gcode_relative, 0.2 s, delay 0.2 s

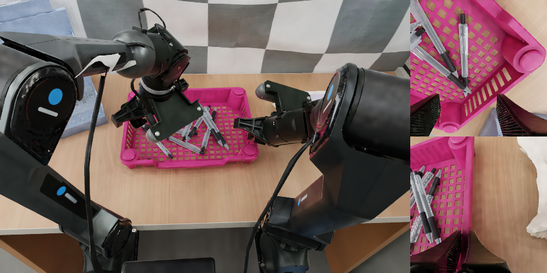R 239 -132 44, 50 34 -80, 4 -93 -37, 7. L 252 102 87, 24 25 -94, -65 76 4, 59. Camera -192 1 581, 62 -3 -78, -2 -100 2

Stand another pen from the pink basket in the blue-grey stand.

T1 G91 G1 X0.0 Y-0.6 Z0.0 A0.0 B0.0 C0.0 S1.1
T2 G91 G1 X-0.5 Y1.5 Z-0.4 A0.1 B-0.1 C0.0 S59.4
